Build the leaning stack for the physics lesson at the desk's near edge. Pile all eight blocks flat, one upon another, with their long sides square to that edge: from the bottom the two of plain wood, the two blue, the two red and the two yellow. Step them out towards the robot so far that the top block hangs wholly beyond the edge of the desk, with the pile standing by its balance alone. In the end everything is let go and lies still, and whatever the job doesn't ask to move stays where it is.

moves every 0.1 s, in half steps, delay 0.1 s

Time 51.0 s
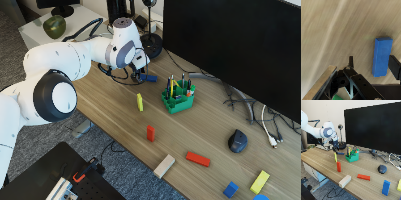C551 R489713456517597516521481596061e431616342

hold
hold
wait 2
R500492500504500501460
R503484503506500502460
R510474514517498506460
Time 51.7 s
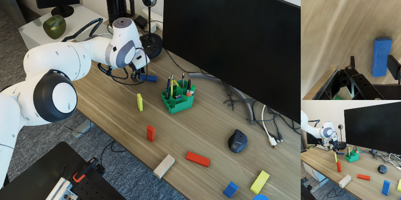C551 R489713456517597516521481596046e431616341

R517464525527496507460
R525464533537494510468
R527470534542492514478
R523482531539492515488
R520494528535494514500
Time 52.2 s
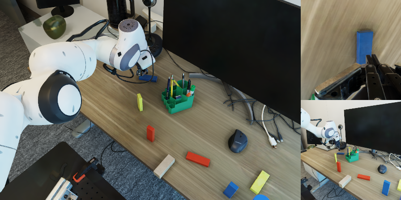C551 R495709463514593534519464591003e435615341

R512506521527494509500
R503514518521496507500
R496518513516496503500
R492520510512498502497
R493514508508498501497
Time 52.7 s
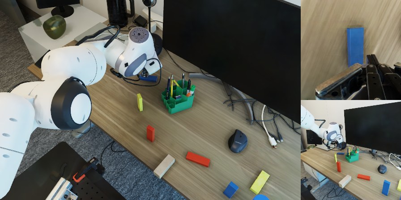C551 R497710465510590542520456588003e439616339

R495508509508498501514
R497502509508498501500
R499500510508498501500
R499500510508498501490
R499500510508498501486
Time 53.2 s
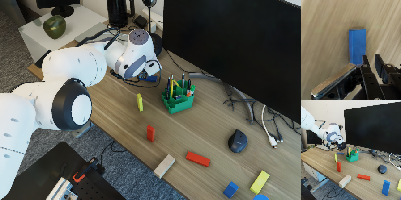C551 R497711465509590543520456588014e439616339

R499502508506498500490
R499502504
hold
hold
hold
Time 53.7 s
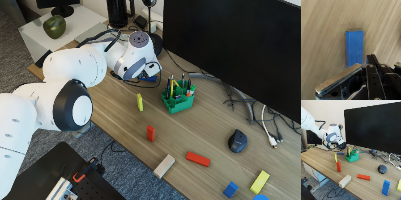C551 R497711466509589546519454587003e439618339

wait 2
R504518501
R505534504
R505548504
R504556506
R502546507
R501534509
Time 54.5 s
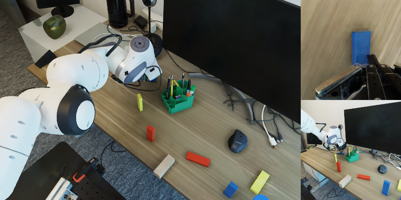C551 R497718465509589545519454587003e440622339

R501518509
R499518502
R498518499
R497518497
R496518494
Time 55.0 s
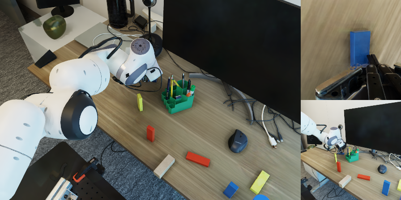C551 R498718467509588547518452586003e441626339

R496518494
R487518483
R475518473
R466518462
R457518450495502503497
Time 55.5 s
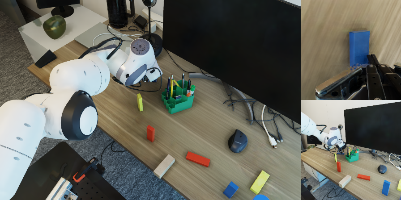C551 R498718467510587549519450584003e440624339

R448518441492500504514
R440518434491500503500
R436518426488498504500
R434524419486498504490
R433526415485498506486
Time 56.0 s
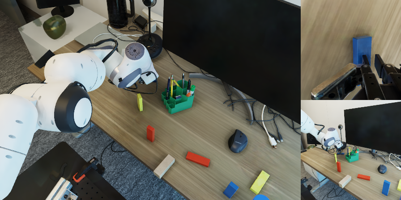C551 R493718464511585551519448583014e438617340

R433524415486498504490
R444518429486496504500
R454512441489496503500
R473498460492498499500
R483488467
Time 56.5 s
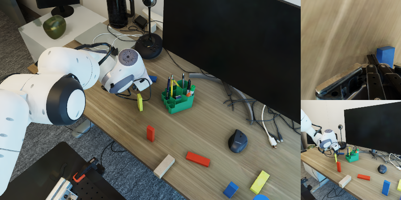C551 R487722457510587548519452585003e435609340

R485468468
R483448467
R487438470488500498497
R490438472482502498514
R496448473465504497500
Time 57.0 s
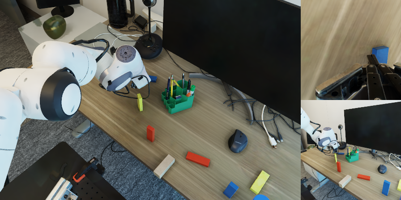C551 R485714457510589545518454587009e432604340

R504456476451506494500
R514470484450508492490
R523480495453510491486
R525504502461510489490
R528524503468508487500
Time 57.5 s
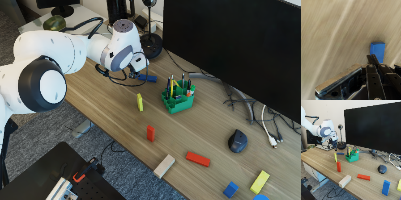C551 R485707455511597521520477595003e429605340

R524536504477506488540
R520540502482506490540
R521534501488506492540
R522528499492504493540
R520516496494504494534
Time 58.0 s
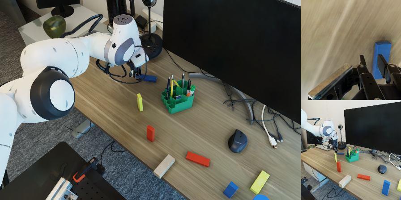C551 R486712456513598515520483596036e430614341

R516510495494504494524
R515504494494504494515
R513502492494504494505
R514502490494504494500
R514504490494504494500
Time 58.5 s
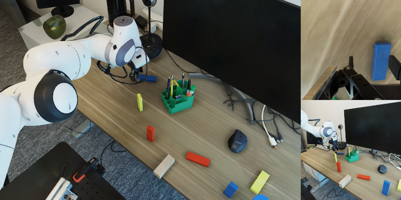C551 R487713456514598515520483596061e431616341

R511504491493504496500
R508502496
R504502499
hold
hold
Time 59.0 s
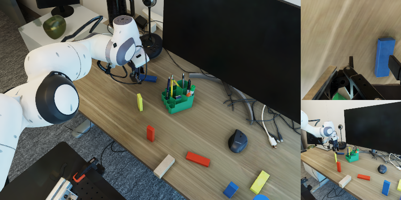C551 R488713455516598511522485596061e432618341

hold
hold
hold
hold
R501492503504498501460
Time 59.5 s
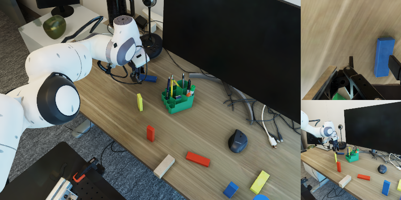C551 R488713455516598512522485596061e432618341

R503486505506498500460
R512478521518496502460
R520472536529494501460
R526474549542494506467
R527480553552492509478
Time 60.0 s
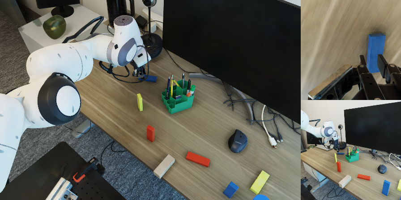C551 R492711460518596522520475595016e434619341

R527490553554492509488
R526494549553492507500
R522502543546494507500
R520510542540496505500
R512520533529498501500
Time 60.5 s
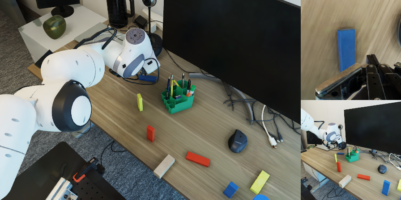C551 R498710470512586549519449584004e439621340

R508524528521498501497
R499522523515498499497
R496518520513498500498
R495510515511498499500
R496504513509500499500
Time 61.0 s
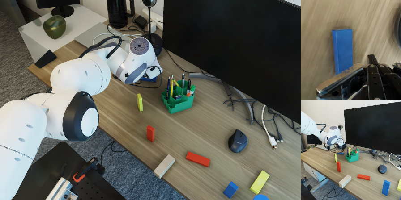C551 R499714472512583554519445581000e441627339

R498500512509500499500
R497500509509500499500
R497500508509500499500
R498502506507500498500
R497504503
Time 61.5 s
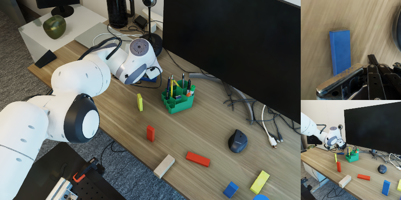C551 R499713473512582556519443580000e441628339

R497504501
hold
hold
hold
hold
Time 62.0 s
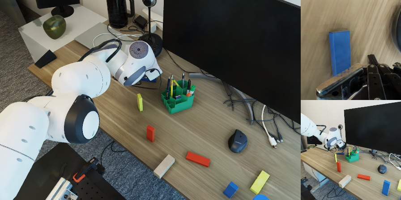C551 R499714473512581557518441579000e441629338

R498508499
R496520499
R496534499
R496544501
R497540503
R501532504
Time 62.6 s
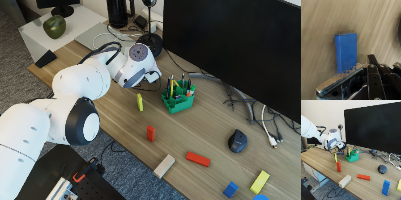C551 R498719473512582557518442580000e441632338

R505518504
R509506503
R508500488
R502498473
R497498457
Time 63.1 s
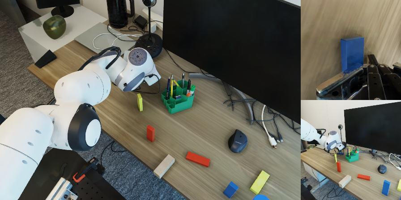C551 R498722473513580558517440578000e441634338

R489498444
R483496436492500504500
R480496428492498506500
R479496424490498505500
R478494421490498505500
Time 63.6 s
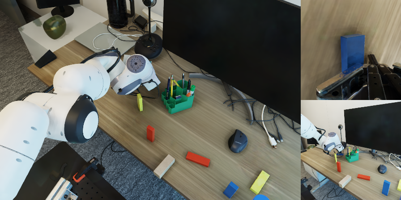C551 R498722467514579560518438577000e441625339

R480494434490498505500
R482494448492498504500
R485480461492498504500
R489464471494500504500
R492452474484500503500
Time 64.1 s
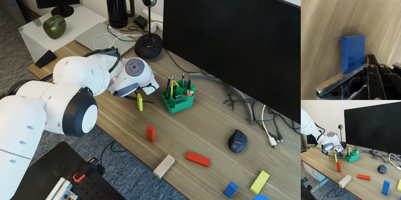C551 R496721461513580559518440578000e441615339

R492444474476500503500
R490446467460502501500
R488450460446506499500
R491456451439510499500
R496462448438512496500
